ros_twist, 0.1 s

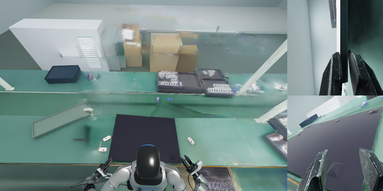R 111 -261 84, 85 52 -2, 45 -76 -47, 38. L 92 261 52, 81 -58 -6, 0 11 -99, 8. Camera -100 32 1033, 64 1 -77, 3 -100 1

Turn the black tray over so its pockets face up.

right_twist: {linear: {x: -0.127, y: 0.003, z: -0.007}, angular: {x: 0.99, y: -0.09, z: -0.78}}
right_gripper: {position: 0.037}
left_twist: {linear: {x: 0.000, y: 0.007, z: 0.000}, angular: {x: 0.06, y: 0.00, z: -0.01}}
left_gripper: {position: 0.000}
